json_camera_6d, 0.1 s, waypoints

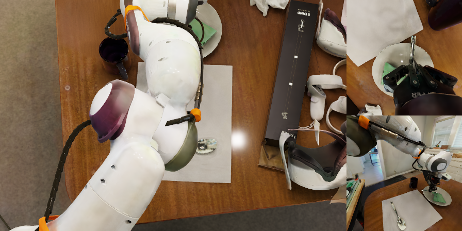R -11 -240 1503, -6 39 92, -84 -52 17, 9. Camera 1390, 0 -31 -95
{"arm": {"position": [-0.011, -0.240, 1.503], "rotation": [-0.541, 0.761, -0.359, -0.839, -0.517, 0.168], "gripper": 0.009}}

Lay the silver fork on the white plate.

{"arm": {"position": [-0.013, -0.241, 1.505], "rotation": [-0.532, 0.762, -0.370, -0.845, -0.508, 0.168], "gripper": 0.023}}
